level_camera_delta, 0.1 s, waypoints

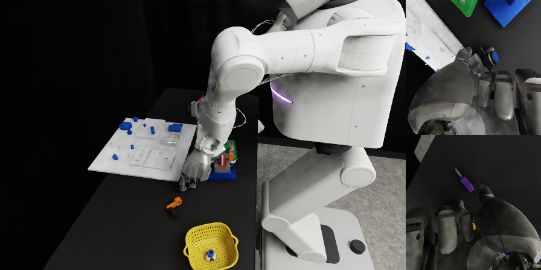R 134 681 1255, 3 90 43, 100 0 -6, 46, tips -51 -68 200, -48 -123 200, -24 -78 97, -5 -82 91, 16 -87 80. L -49 699 637, -7 95 32, -22 30 -93, 62, tips -53 60 200, -52 136 200, -25 77 99, -5 79 94, 14 83 85. Camera 733, 0 61 79, 100 0 0

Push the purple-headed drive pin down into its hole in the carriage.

R499499500500500501501t500500500i500501500 L500500501499500500456t500500500i500500500l500500500
